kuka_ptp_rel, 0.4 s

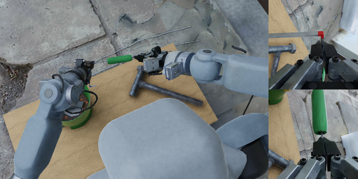R joints -43 13 -18 121 10 -14 -10, 472 -175 390, 67 48 -56, 70 -20 68, 3. L joints 35 -61 10 -109 -140 -21 -59, 523 -28 380, 52 -52 -68, 70 -19 68, 3. Camera -29 67 1481, 33 -16 -93, -43 -90 0

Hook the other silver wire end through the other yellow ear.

R: GRIP(29.7)
L: PTP_REL {A1 0.06, A2 0.05, A3 -0.02, A4 0.01, A5 0.00, A6 0.02, A7 0.04}
L: GRIP(0.0)
